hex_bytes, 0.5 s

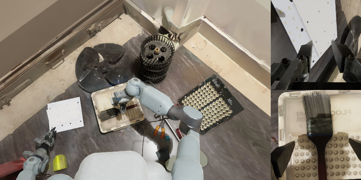R -124 1307 375, -40 91 -13, -31 0 95, 87. L -536 1358 233, 6 62 78, 5 -78 62, 31. Camera 1464, 0 93 36, 100 0 0

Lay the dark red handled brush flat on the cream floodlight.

done
